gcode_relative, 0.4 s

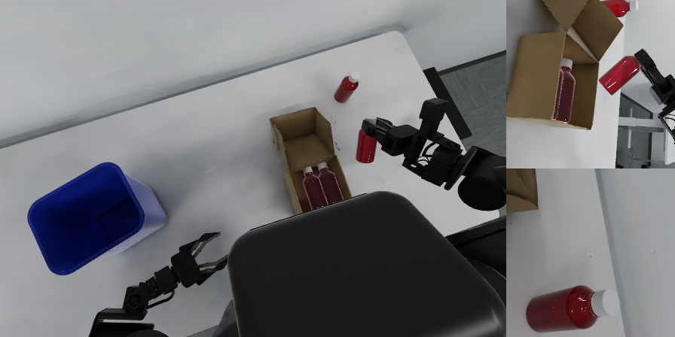R 335 -360 168, 79 21 -58, 8 -97 -25, 30. L 132 134 183, 24 -92 -31, -97 -26 0, 50. Camera 154 46 859, 21 -6 -97, -28 -96 0

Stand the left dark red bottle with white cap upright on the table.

T1 G91 G1 X50.7 Y-18.1 Z-4.4 A-6.6 B-24.5 C-6.5 S19.7
